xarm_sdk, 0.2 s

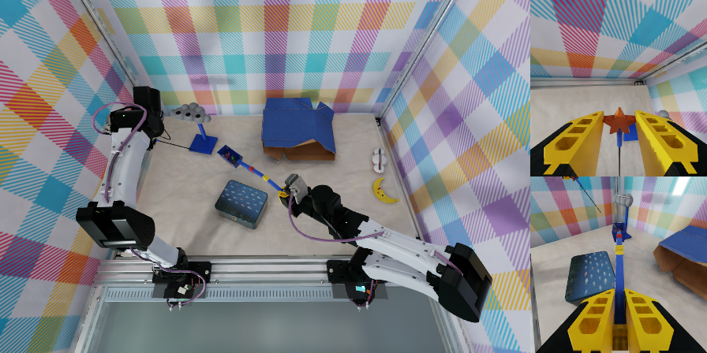R 227 -51 173, 62 70 -36, 75 -66 2, 11. L 380 416 293, 42 62 -66, 89 -15 42, 39. Camera -109 0 850, 51 1 -86, 0 -100 -2
right.set_servo_cartesian([227.3, -50.9, 173.4, 176.2, -69.1, 52.3])
right.set_gripper_position(95)
left.set_servo_cartesian([379.6, 415.6, 292.6, 147.6, -38.3, 101.9])
left.set_gripper_position(354)

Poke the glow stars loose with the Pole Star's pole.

right.set_servo_cartesian([226.9, -56.6, 166.8, 176.1, -67.1, 51.4])
right.set_gripper_position(0)
left.set_servo_cartesian([375.3, 421.3, 251.2, 154.4, -29.2, 107.0])
left.set_gripper_position(0)
